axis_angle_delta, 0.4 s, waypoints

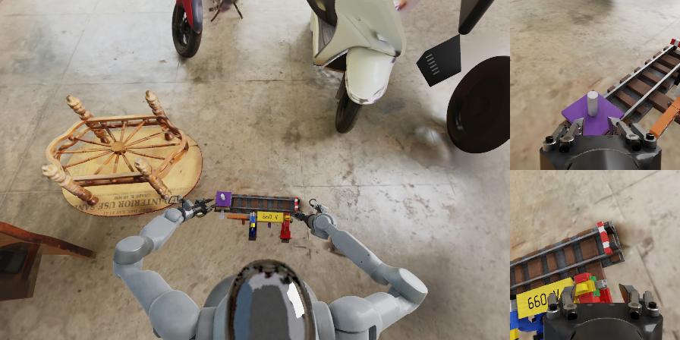R 478 -202 192, 40 22 -89, -28 -89 -35, 64. L 582 263 141, 53 -55 -64, -72 -70 1, 34. Camera 46 17 1541, 47 1 -88, 0 -100 -1

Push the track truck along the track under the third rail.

right position: -0.8 -5.6 -1.5; rotation: -0.34 -0.36 0.87 26.6; gripper: 6.4
left rotation: 0.31 -0.70 -0.64 0.1; gripper: 3.4
